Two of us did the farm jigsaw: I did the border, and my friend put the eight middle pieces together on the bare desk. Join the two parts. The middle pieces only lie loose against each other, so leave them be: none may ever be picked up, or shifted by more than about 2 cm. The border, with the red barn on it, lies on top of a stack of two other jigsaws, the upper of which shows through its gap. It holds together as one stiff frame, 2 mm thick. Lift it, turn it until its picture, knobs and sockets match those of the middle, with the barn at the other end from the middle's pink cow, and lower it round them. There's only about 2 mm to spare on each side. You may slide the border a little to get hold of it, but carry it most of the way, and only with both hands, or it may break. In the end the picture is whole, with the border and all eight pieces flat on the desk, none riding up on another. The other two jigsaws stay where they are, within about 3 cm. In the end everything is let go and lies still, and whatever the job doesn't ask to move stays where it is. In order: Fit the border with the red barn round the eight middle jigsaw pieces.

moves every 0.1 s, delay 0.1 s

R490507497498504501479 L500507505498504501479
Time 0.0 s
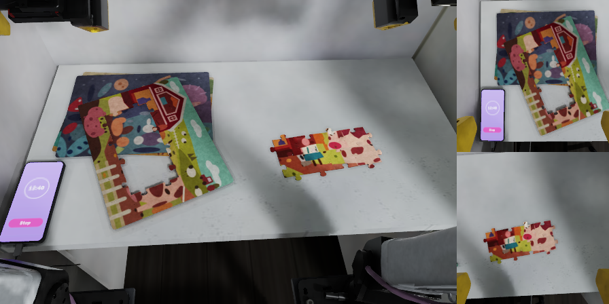C556 R566563345499589545600500504095 L450561335495588547600500510095

R481514495497507502479 L499514510497509502479
R471520492495511502489 L499521516495513503489
R467519490497515502500 L500523520494516503500
R469517490498518502500 L501522522495518503500
R470517490498519502500 L502521522496518503500
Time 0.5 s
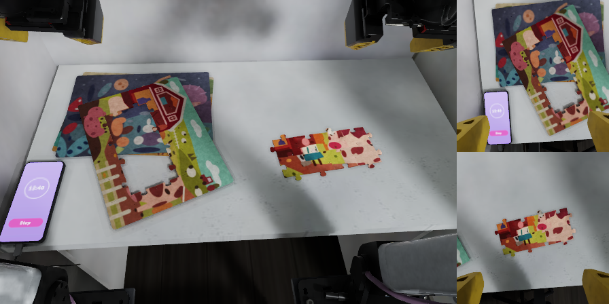C556 R553571341499593537600503497074 L449568340497591540600504498075

R471517491498520502500 L501521521496519503500
R470518492498520502500 L502521522496519503500
R481512495499517502500 L501515516497514502500
R481513496499518501500 L502515516497514501500
R477516495498518501500 L501516516497515501500
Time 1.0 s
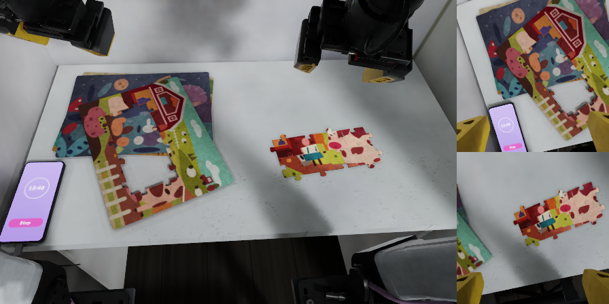C556 R541578337501595532598505480074 L449576347500594534598507480075

R468522493496517501500 L500519520496516502500
R478517495497514501500 L501515516497513501500
R479516496498515501500 L501514516497513501500
R477517495498516500500 L501512518498514501500
R468521492497516500500 L500515521497516502500
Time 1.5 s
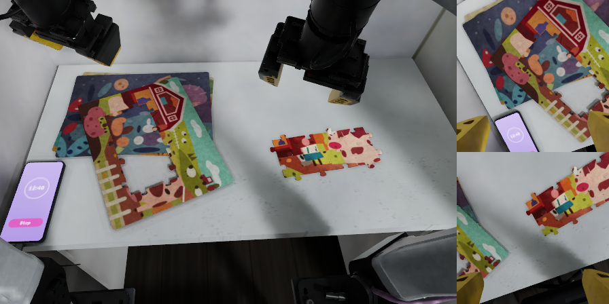C556 R529584334503596527594507467074 L448584352503596527593507464075

R477518494497513500500 L500510518498513501500
R479518494497515500500 L500510518499513501500
R477517493497515500500 L500509519499514501500
R469521491496515501500 L500513522498516501500
R476517494497512500500 L501510518498513501500
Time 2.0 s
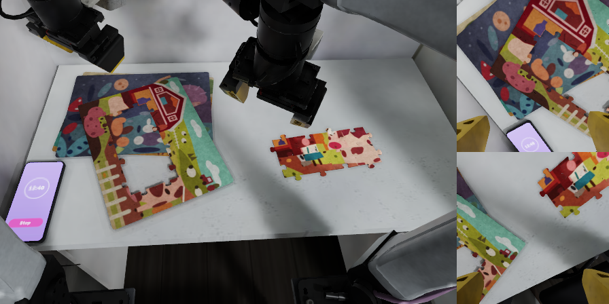C556 R516592331505598520589505454074 L448592359503598521586508449075

R476517494497514501500 L500512517497513501500
R473518492497515502500 L500512517497514501500
R467521489495515502500 L500515520496516501500
R464524489494516503500 L499521518494518502500
R463523490494518504500 L499522517493519502500
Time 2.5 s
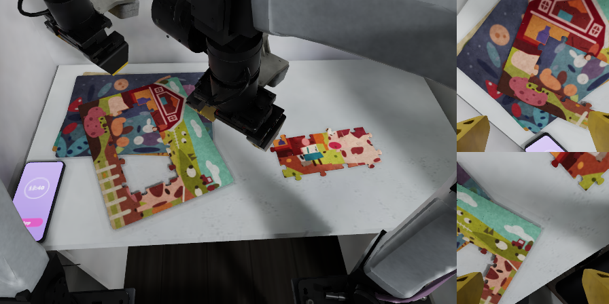C556 R504602328506599514581503441074 L447599366503599515576507435075

R466519492495517504500 L499519514493518502500
R465519492495518504500 L498520514493519503500
R465521491494519504500 L497522513492520503500
R472518492495516503500 L497519509492517503500
R475520492494516503500 L497520506492517503500
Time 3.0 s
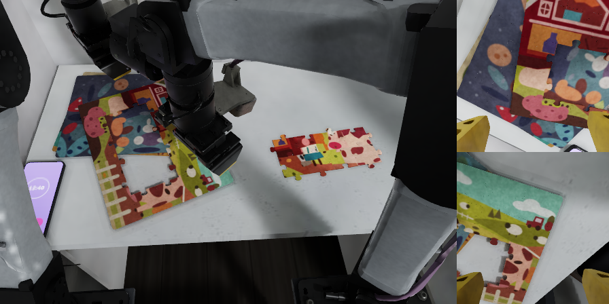C556 R491611324504600505568501426074 L447609374502600507560504420075

R479518493495515503500 L497518503492516504500
R480517494495514503500 L497517503493515504500
R484513494496510502500 L498513502494512503500
R489512495497506501500 L498513499495508502500
R492511496498503500500 L499511498496505501500
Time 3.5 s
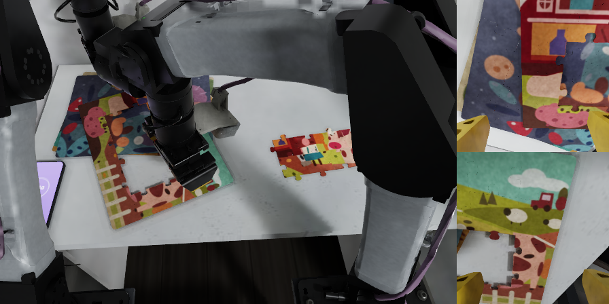C556 R485618323500600500556500417074 L446616377499600501547501412075

R495512496 L499511498497503500500
R497514495498501498500 L500513499497502500500
R499514494498500497500 L500516498496502500500
R501515493498500496500 L501517497496501500500
R502515493498500496500 L500517496496501500500
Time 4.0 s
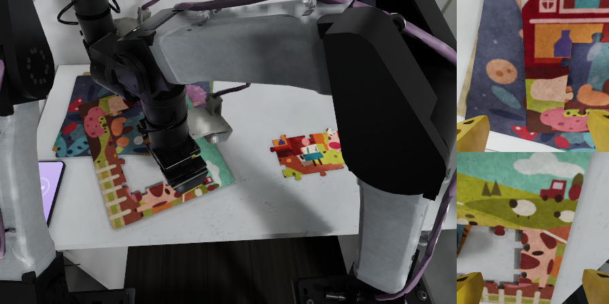C556 R481621323497600501555502416074 L446618378499600502545502411075

R503514493498500496500 L500516496496501500500
R504511494498500496500 L500512496496501500500
R504508494498500496500 L501510496496501500500
R505507494498500496500 L501508495496501500500
R506506494498500496500 L500507494496501500500
